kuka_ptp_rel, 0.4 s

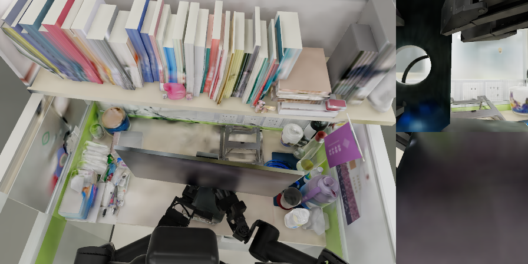R joints -12 -60 67 -120 -35 -24 -34, 380 -100 218, 88 48 -3, 48 -88 -5, 21. L joints -5 22 -59 -104 -75 36 9, 427 -33 176, 92 -39 6, 5 -3 -100, 90. Camera 26 -26 1264, 49 2 -87, 8 -100 2

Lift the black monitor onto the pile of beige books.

R: PTP_REL {A1 0.31, A2 0.92, A3 0.22, A4 1.88, A5 0.51, A6 -1.15, A7 0.49}
R: GRIP(21.7)
L: PTP_REL {A1 0.70, A2 0.04, A3 0.07, A4 0.76, A5 0.22, A6 -0.18, A7 1.30}
L: GRIP(94.3)
